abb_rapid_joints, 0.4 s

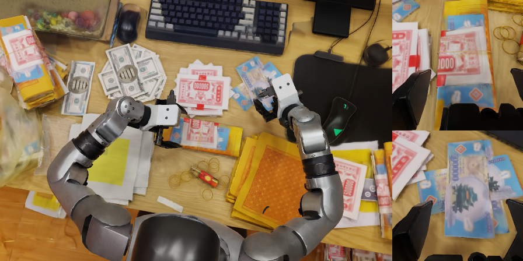R joints -51 -48 30 15 47 51 20, 389 -139 56, 55 42 -72, 60 -80 -1, 73. L joints -39 55 -31 -8 -24 29 -64, 258 63 61, 0 -74 -67, -100 -3 3, 80. Camera 80 -8 944, 20 4 -98, 19 -98 0
T_ROB_R: MoveAbsJ [-51.1,-47.6,30.0,15.3,47.1,50.6,19.8], vmax, fine, tool0;
T_ROB_R: g_MoveTo 73.4;
T_ROB_L: MoveAbsJ [-39.5,54.7,-31.1,-7.6,-24.4,29.3,-64.5], vmax, fine, tool0;
T_ROB_L: g_MoveTo 80.4;

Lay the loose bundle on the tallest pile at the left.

T_ROB_R: g_MoveTo 73.7;
T_ROB_L: MoveAbsJ [-38.6,51.1,-33.7,-4.9,-21.5,26.8,-62.5], vmax, fine, tool0;
T_ROB_L: g_MoveTo 81.4;
